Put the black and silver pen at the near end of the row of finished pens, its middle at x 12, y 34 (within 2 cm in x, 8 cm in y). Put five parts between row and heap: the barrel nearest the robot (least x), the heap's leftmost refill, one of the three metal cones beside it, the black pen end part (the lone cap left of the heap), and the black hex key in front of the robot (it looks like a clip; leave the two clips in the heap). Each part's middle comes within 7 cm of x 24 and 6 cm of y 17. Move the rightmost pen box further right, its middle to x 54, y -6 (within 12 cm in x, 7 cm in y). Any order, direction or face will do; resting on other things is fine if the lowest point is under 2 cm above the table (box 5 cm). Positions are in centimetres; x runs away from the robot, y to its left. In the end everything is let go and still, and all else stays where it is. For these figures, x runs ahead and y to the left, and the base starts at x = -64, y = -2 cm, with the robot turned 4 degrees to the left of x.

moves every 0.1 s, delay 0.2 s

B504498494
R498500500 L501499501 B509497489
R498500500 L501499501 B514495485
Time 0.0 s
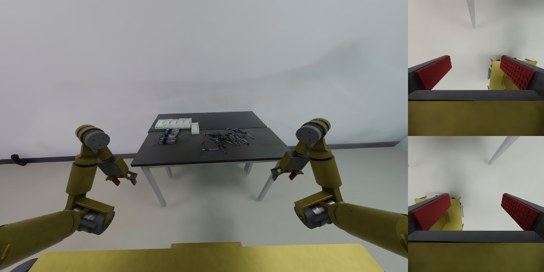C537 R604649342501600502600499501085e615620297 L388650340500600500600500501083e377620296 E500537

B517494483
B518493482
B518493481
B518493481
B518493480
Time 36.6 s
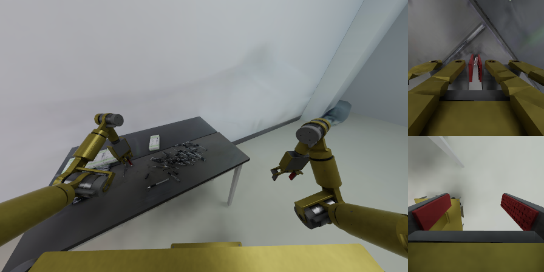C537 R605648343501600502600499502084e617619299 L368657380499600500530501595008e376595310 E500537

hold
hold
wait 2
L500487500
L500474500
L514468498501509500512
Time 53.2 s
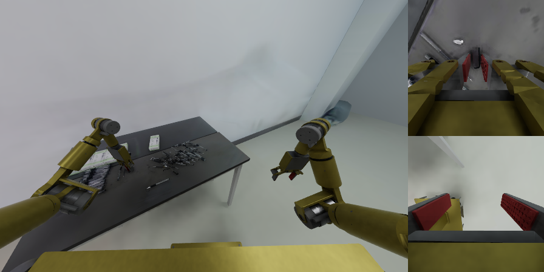C537 R605648343501600502600499502084e617619299 L374656370500600500595500469020e363598304 E500537

L529467501500516500500
L538465501501519500500
L542465500501519500500
L524480500500510500500
L506495501
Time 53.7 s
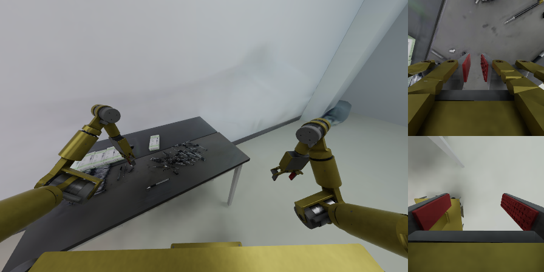C537 R605648343501600502600499502084e617619299 L386640370500600500586500448020e366591309 E500537

hold
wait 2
L510505502500506500500e504501501
L539517504500520500500e516503505
L568529503500534500500e529505508
L581534498499540500500e536506508
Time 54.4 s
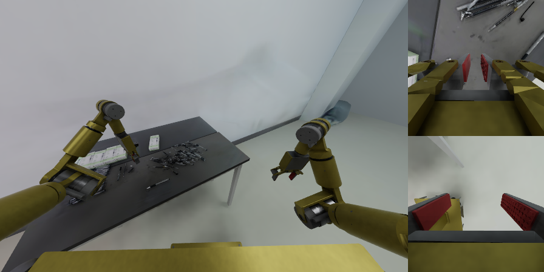C537 R605648344501600502600499503084e617619299 L397639371500600501574500432020e373589312 E500537

L575530493499536500500e534504507
L549520492500523500500e522503504
L519508496500509500500e508502501
L503501499
hold
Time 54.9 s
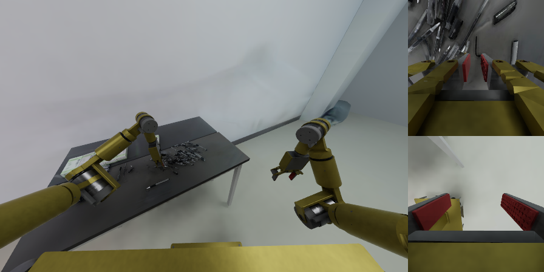C537 R605648343501600502600499502084e617619299 L429652370500600500530500405020e385591315 E500537

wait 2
L500505499
L500510497
L500512498
L500512499
L500508499
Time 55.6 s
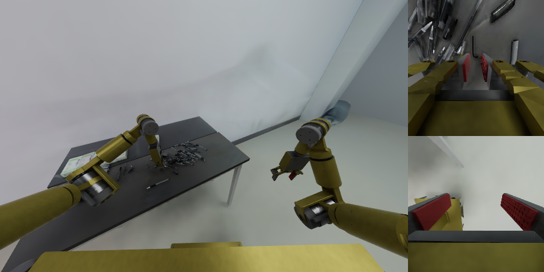C537 R605648343501600502600499502084e617619299 L429655369501600499529499404020e385593315 E500537

L499505500
L499502500501500500487
L500500500501500500487
L500500500500500500490
hold
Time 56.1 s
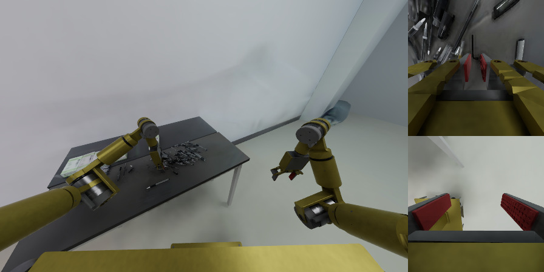C537 R605648343501600502600499502084e617619299 L429658369501600500529500404010e384594314 E500537

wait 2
L500487500
L500474500
L487468497500491500500
L473466493500483500500
L465466492501482500500
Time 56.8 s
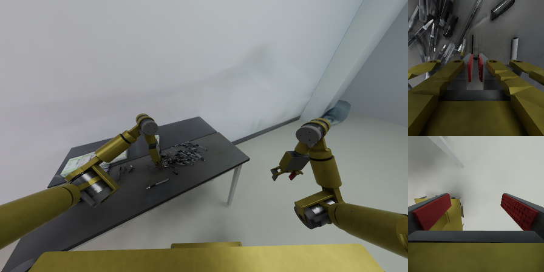C537 R605648343501600502600499502084e617619299 L426649368500600500535500406010e383592315 E500537

L460467491501482500500
L477482495500490500500
L495496500
hold
hold
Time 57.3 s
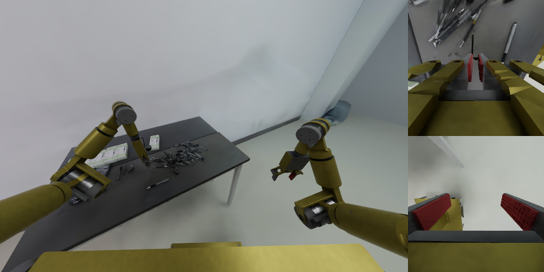C537 R605648343501600502600499503084e617619299 L412637365499600500556500417010e374591313 E500537

hold
L479511496500498498500e486513490
L429534485499492497500e458538467
L389545471499487500500e442548447
L405533470500489502500e454534453
L458514485500495502500e480513478
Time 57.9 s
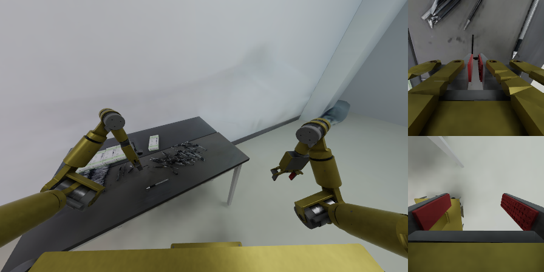C537 R605648343501600502600499503084e617619299 L386648358502600500563499423009e366598305 E500537

L492503497
hold
hold
hold
hold
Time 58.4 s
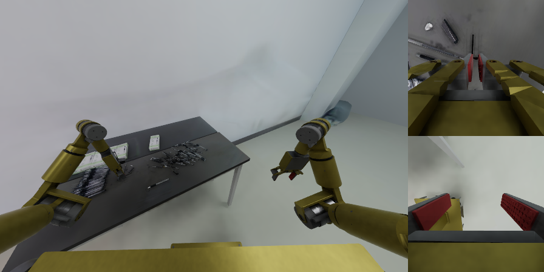C537 R605648343501600502600499502084e617619299 L374652354500600500567500426009e356605295 E500537

L500505500
L501511500
L500513499
L500513499
L500509499
L500505499
L500502500500500500510
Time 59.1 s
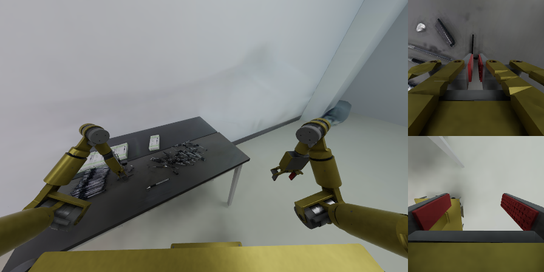C537 R605648343501600502600499502084e617619299 L375657354500600500567500426009e356608293 E500537

L500500500500500500510
L500500500500500500508
hold
hold
hold
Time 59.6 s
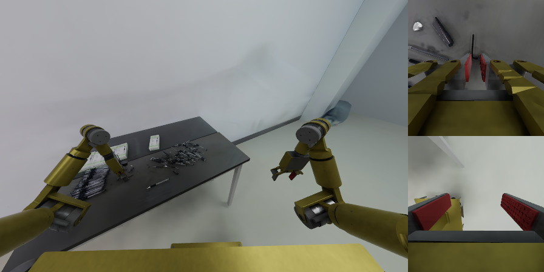C537 R605648343501600502600499502084e617619299 L375657354500600500567500426016e356607294 E500537

hold
L500487500
L500474500
L514468499500508500510
L528466496500517500510
L537466494500517500508
L542466494501514500500
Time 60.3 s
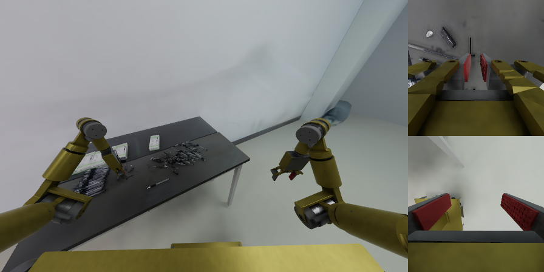C537 R605648343501600502600499502084e617619299 L379647353500600499561500421020e358604297 E500537

L525480497501508499500
L506495500
hold
hold
hold
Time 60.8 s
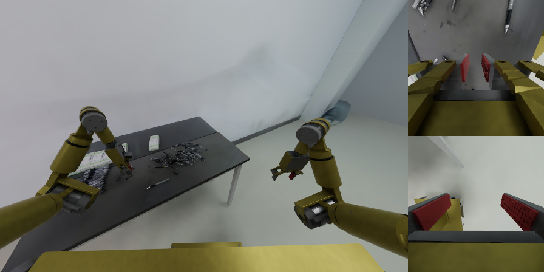C537 R605648343501600502600499502084e617619299 L392636351500600500546500411023e368601304 E500537

L520512498499499501500e512508502
L565535491e540525503
L600547480e559536499
L587535477500503499500e550528496
L537513488e521512497
L507503497
hold
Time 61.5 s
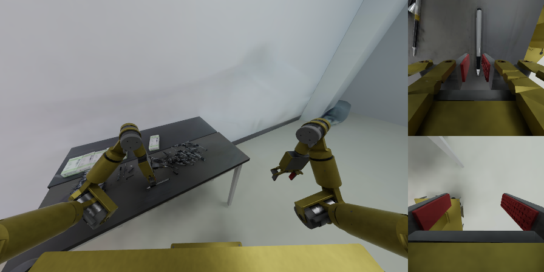C537 R605648343501600502600499502084e617619299 L425652345500600499546500411023e383610304 E500537

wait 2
L499505500e495501498
L498515498e486503495
L497517497e485503495
L497509498e492502497
L499502499
